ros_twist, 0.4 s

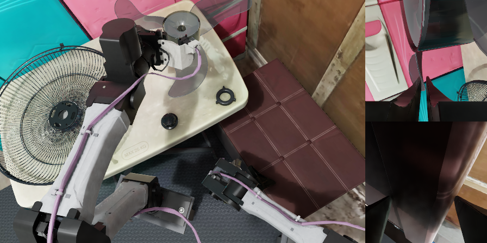R 186 -81 327, 61 -59 -53, 40 -35 85, 87. L 361 319 972, 91 16 -39, -39 -4 -92, 7. Camera -1 2 1473, 30 26 -92, 30 -94 -17

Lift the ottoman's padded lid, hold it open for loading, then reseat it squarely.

right_twist: {linear: {x: 0.001, y: 0.000, z: -0.001}, angular: {x: -0.01, y: -0.01, z: 0.00}}
right_gripper: {position: 0.087}
left_twist: {linear: {x: -0.050, y: -0.013, z: 0.060}, angular: {x: 0.00, y: 0.04, z: 0.06}}
left_gripper: {position: 0.000}
